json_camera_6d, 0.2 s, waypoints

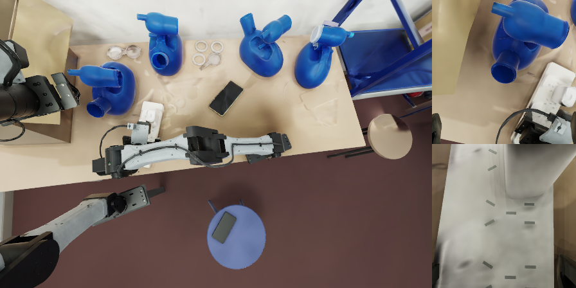R -274 -20 698, -6 -46 89, 99 10 11, 84. L -376 -105 401, -23 -29 93, 94 -32 14, 98. Camera 728, 9 -19 -98
{"right": {"position": [-0.274, -0.020, 0.698], "rotation": [0.135, -0.884, -0.448, 0.989, 0.095, 0.111], "gripper": 0.084}, "left": {"position": [-0.376, -0.105, 0.401], "rotation": [-0.256, -0.903, -0.346, 0.938, -0.318, 0.137], "gripper": 0.098}}

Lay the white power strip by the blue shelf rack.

{"right": {"position": [-0.267, -0.014, 0.701], "rotation": [0.089, -0.887, -0.454, 0.996, 0.064, 0.070], "gripper": 0.084}, "left": {"position": [-0.376, -0.105, 0.401], "rotation": [-0.256, -0.903, -0.346, 0.938, -0.319, 0.138], "gripper": 0.098}}
